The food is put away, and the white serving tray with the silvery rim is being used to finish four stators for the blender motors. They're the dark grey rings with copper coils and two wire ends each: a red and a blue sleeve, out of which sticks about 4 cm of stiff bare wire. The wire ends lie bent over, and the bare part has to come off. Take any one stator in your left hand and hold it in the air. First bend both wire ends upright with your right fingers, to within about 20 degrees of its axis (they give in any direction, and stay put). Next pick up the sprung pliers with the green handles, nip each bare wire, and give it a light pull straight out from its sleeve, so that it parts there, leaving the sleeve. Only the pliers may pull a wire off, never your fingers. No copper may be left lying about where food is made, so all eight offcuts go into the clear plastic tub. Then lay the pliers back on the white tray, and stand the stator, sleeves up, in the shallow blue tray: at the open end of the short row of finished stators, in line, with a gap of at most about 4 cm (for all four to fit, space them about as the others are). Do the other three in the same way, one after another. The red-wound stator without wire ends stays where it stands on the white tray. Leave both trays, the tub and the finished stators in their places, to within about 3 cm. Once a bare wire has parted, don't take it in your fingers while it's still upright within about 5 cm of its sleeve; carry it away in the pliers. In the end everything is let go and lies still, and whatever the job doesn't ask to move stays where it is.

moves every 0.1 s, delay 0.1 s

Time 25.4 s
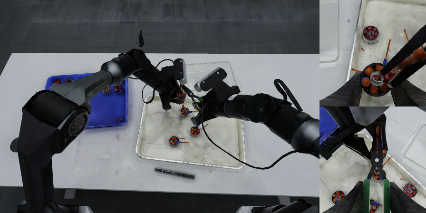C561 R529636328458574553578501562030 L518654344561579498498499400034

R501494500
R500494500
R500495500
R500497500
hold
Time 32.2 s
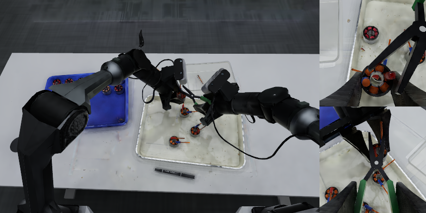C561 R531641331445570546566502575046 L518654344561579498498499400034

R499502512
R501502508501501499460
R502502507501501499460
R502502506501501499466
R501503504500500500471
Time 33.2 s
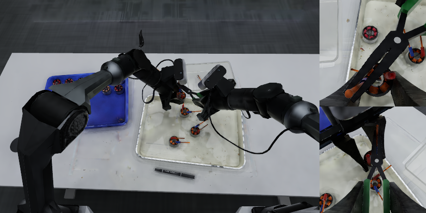C561 R530641335446570547566501575029 L518654343561579498498499400034

R500474500
R500477500
R500483499
R501491499
R501494498
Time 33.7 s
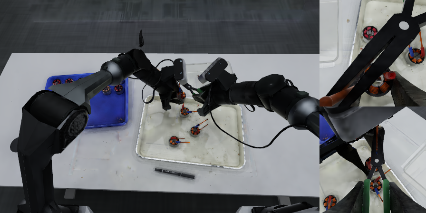C561 R529636335446570546566502575029 L518654343561579498498499400034

R501494499
R501494499
R501495499
R501497499
hold
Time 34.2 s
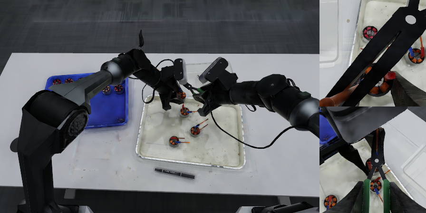C561 R530635335446570547566501575029 L518654343561579498498499400034

hold
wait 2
R506502501500501498490
R510504502500502497490
R516508513497506495490 L489501503500497500490
R520512523494510494490 L479502506500494500490
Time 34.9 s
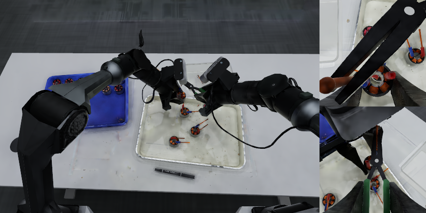C561 R531635335447571547567500575029 L518654343561579498498499400034

R522517533490513494490 L471503508500491499490
R522522537487515494490 L467502512501489499490
R517519528489512495490 L475500510501491499490
R515522526487512495490 L475500509501491499490
R515526526485512494490 L472500509501490499490
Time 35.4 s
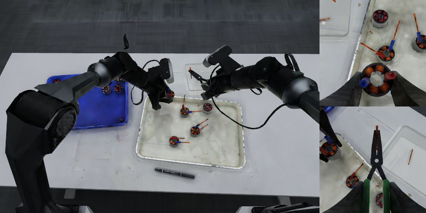C561 R539639347461580546578503563029 L508656346561579504509498400034

R516531529482514493490 L467501510501488500490
R517533528481514491490 L464502512501487500490
R516533524481514490490 L464502512501487500490
R514533521481514489490 L464502511501487499490
R511534516482514488490 L464502511501487499490
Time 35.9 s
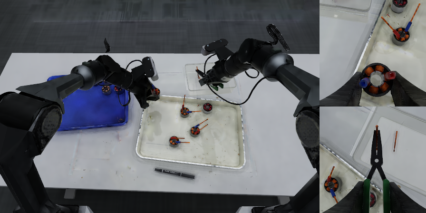C561 R545650358477592530588507546029 L494657350560579514525498403034

R509535514483514488490 L464502511501487500490
R505533508488510490490 L464502511501487500490
R503530504493506493490 L464502510501487500490
R500520501497502496515 L464502510501487500490
R498512501499500498515 L464502510500487500490
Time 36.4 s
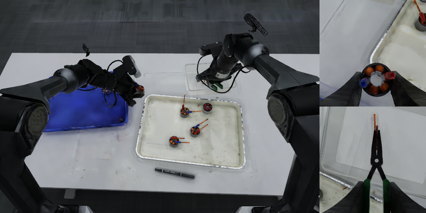C561 R549661362493599516595502530030 L480659355556579525542499409034

R498499497501499499513 L464502511500487500490
R498491493 L464503510500487499490
R499488480505500502500 L465503509501487499490
R500488468509501504500 L467503508501488500490
R499492470510501504500 L475501506501491500490
